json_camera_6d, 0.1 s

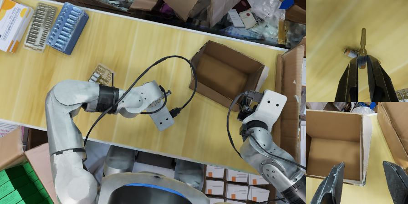R 261 -4 711, 26 -60 76, 93 36 -3, 46. L -10 -2 824, -1 9 100, -85 52 -6, 9. Camera 866, 0 -9 -100
{"right": {"position": [0.261, -0.004, 0.711], "rotation": [0.257, -0.714, -0.652, 0.932, 0.362, -0.029], "gripper": 0.046}, "left": {"position": [-0.010, -0.002, 0.824], "rotation": [0.528, 0.846, -0.073, -0.849, 0.525, -0.056], "gripper": 0.009}}

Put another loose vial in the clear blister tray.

{"right": {"position": [0.261, -0.004, 0.711], "rotation": [0.257, -0.713, -0.652, 0.931, 0.363, -0.029], "gripper": 0.046}, "left": {"position": [-0.048, -0.038, 0.835], "rotation": [0.641, 0.765, -0.068, -0.768, 0.636, -0.078], "gripper": 0.001}}
